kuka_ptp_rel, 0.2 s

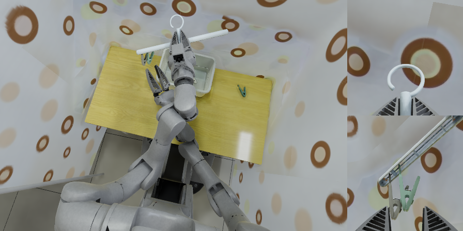R joints -79 -6 -47 -74 36 34 13, 553 188 268, 72 61 32, 69 -61 -39, 41. L joints 74 -19 26 -123 -10 52 55, 666 92 397, 93 26 -24, 31 -93 20, 14. Camera 177 7 1087, 22 5 -97, 21 -98 0

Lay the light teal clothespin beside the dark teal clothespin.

R: PTP_REL {A1 0.51, A2 0.60, A3 0.15, A4 1.04, A5 0.26, A6 0.50, A7 0.51}
R: GRIP(43.0)
L: GRIP(0.0)
